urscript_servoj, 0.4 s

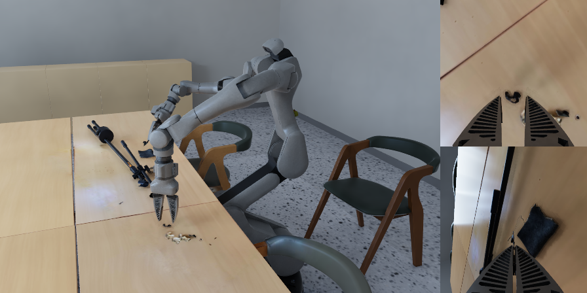R joints -61 -60 3 -66 145 -62 -42, 419 -412 99, 55 45 -70, -54 -46 -71, 2. L joints -30 52 132 -70 -11 -14 -59, 403 386 39, 1 0 -100, -89 46 0, 48. Base. Camera 492 1762 831, -20 -92 -34, -98 21 0
servoj([-1.0674, -1.0537, 0.0479, -1.1495, 2.5374, -1.0841, -0.7261]) # right
rq_move(251) # right
servoj([-0.5167, 0.9061, 2.3117, -1.2295, -0.1849, -0.2469, -1.0221]) # left
rq_move(152) # left
set_base([0.000, 0.000, 0.0000])

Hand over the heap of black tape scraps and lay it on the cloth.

servoj([-1.0608, -1.0494, 0.0421, -1.1370, 2.5220, -1.0866, -0.7119]) # right
rq_move(255) # right
servoj([-0.5007, 0.8882, 2.3116, -1.2115, -0.2118, -0.2294, -1.0205]) # left
set_base([0.000, 0.000, 0.0003])
